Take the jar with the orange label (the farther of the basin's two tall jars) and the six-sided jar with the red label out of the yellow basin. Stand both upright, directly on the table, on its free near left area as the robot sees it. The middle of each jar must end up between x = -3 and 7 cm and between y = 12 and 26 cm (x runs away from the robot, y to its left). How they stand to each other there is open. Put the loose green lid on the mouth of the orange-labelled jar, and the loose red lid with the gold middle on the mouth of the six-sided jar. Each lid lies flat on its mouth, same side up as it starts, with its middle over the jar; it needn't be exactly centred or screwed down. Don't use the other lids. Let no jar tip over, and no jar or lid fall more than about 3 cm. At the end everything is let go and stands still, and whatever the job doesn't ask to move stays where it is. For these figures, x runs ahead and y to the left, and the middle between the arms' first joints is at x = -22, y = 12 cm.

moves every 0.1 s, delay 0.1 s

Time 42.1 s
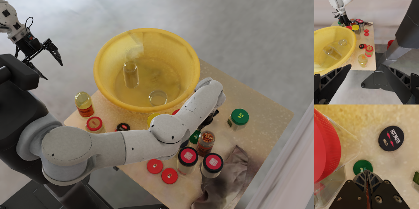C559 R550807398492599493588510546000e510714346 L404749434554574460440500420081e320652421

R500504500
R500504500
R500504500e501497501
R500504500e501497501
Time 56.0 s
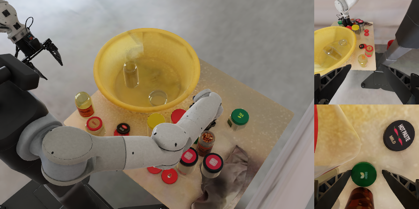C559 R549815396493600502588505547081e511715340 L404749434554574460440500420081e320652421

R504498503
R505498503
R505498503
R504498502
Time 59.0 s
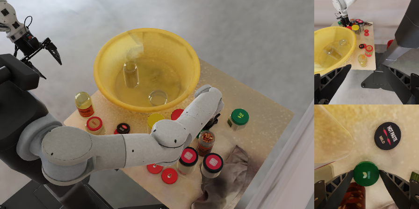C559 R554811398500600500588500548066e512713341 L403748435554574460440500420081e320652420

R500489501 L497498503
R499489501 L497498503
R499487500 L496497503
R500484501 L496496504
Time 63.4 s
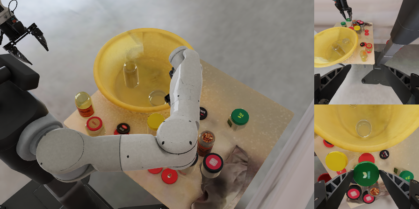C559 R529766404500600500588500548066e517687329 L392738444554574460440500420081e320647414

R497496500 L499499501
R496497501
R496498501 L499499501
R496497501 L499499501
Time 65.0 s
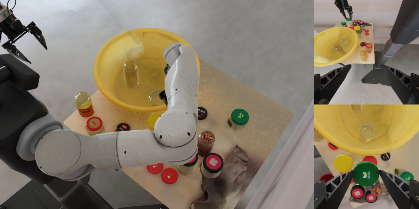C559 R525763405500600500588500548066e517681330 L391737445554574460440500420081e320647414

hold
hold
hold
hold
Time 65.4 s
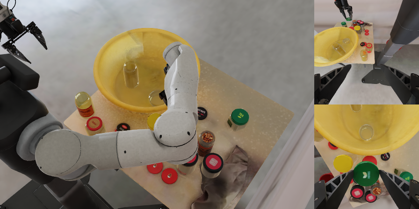C559 R525763405500600500588500548066e517681330 L391737445554574460440500420081e320647414

hold
hold
hold
R499500502e500500500
R494500507501498501490e499499504
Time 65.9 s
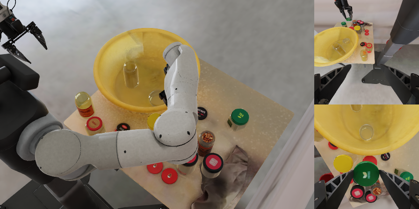C559 R524763405500600500588500548066e517681331 L391737445554574460440500420081e320647414

R486500514502497501490e498497508
R480499520503497501490e497496513
R472499526504495502490e496495518
R465499529504494502490e494494522
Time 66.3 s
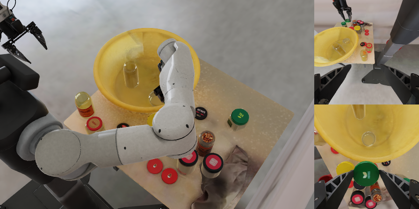C559 R518763412498600504585500552066e516679335 L391737445554574460440500420081e320647414

R458500531504494503490e492493526
R452500532504494503490e490492528
R449500531504494503490e488492530
R444501529503494503490e485491532
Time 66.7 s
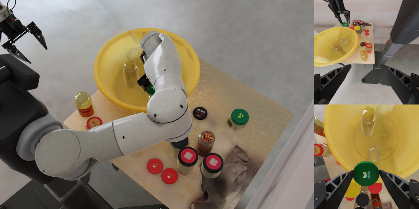C559 R500763425492599510581500559066e512677345 L391737445554574460440500420081e320647414

R442502526502494503490e483491533
R439503522502495502490e480491533
R439505518502496502490e478491532
R440507512500497501490e475491532
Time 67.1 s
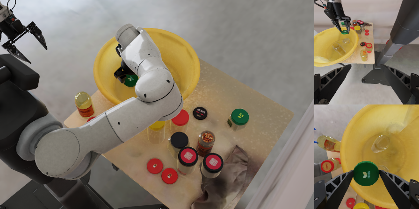C559 R475764436487598513577501564066e505673359 L391737445554574460440500420081e320647414

R443509507499498500490e473492531
R445510502498498500490e472493529
R449512498497499499490e471494527
R454513494497500497490e470495525
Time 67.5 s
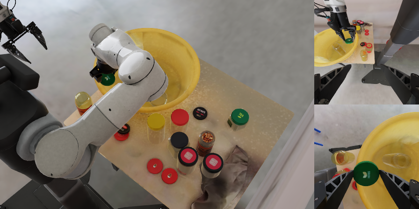C559 R451767439486598511575503566066e495670371 L391737445554574460440500420081e320647414

R459513490497500496490e471495522
R465514487496500496490e472496519
R470514486496500495490e473496516
R476513485497501495490e475497514
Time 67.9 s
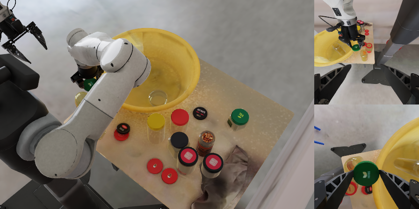C559 R435773435491599506576503565066e483668380 L391737445554574460440500420081e320647414

R480511485497501495490e478497511
R486510486497500495490e481498509
R489508489498500496490e484499507
R494506492498501497490e489499504
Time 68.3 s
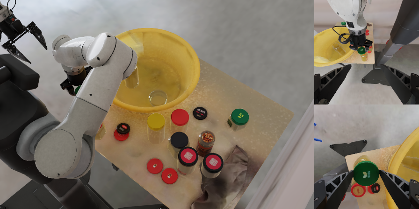C559 R427777429497600502577501564066e474667384 L391737445554574460440500420081e320647414

R497503495e493500503
Re498500501
hold
hold
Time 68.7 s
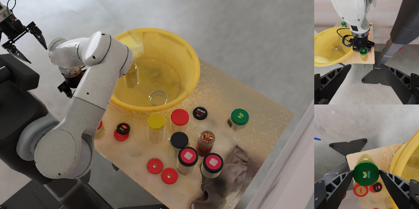C559 R425779427499600501577500563066e471667385 L391737445554574460440500420081e320647414

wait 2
R500503500
R500505500
R500507499
R500507500e491497502
R500506500e490495502
R502504502
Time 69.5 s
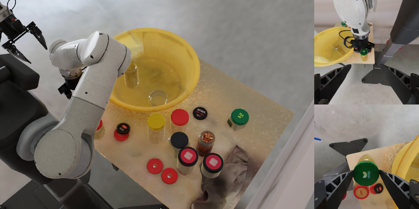C559 R425781427499600500577501563066e470668386 L391737445554574460440500420081e320647414

R502502502500500499517
R500501501500500500517
R500501500500500500515
hold
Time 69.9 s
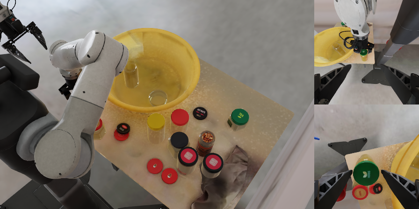C559 R426782427500600501577500563081e469667386 L391737445554574460440500420081e320647414

hold
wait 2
R501483499501500501500
R503466497503500502500
R509465494507499505500
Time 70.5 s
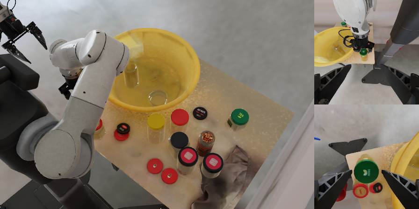C559 R426778427499600501577500563081e471665384 L391737445554574460440500420081e320647414

R514474489510499508500
R517480484510500509500e532475466
R516480484510500509500e530478463
R511488489506499504500
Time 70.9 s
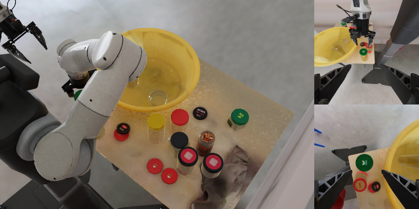C559 R431768423487598516577500563081e482655373 L391737445554574460440500420081e320647414

R503496494
R499500498
hold
hold
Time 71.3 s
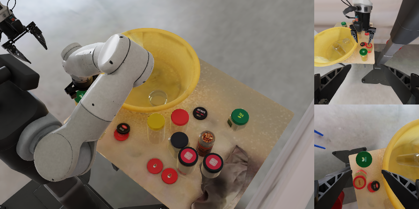C559 R433766421485597519577500564081e486653369 L391737445554574460440500420081e320647414

hold
hold
hold
hold
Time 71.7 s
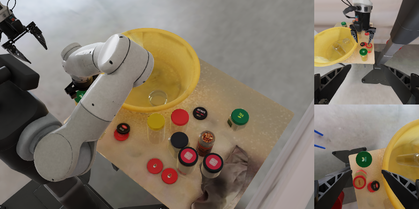C559 R433766421485597519577500564081e486653368 L391737445554574460440500420081e320647414

hold
hold
hold
hold
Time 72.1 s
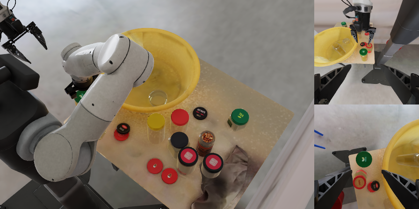C559 R433766421485597519577499564081e486653368 L391737445554574460440500420081e320647414

hold
hold
hold
hold
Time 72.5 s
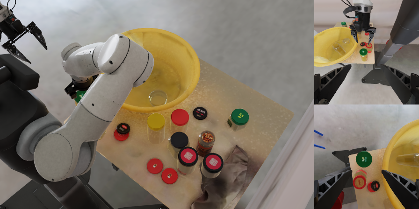C559 R433766421485597519577499564081e486653368 L391737445554574460440500420081e320647414

done
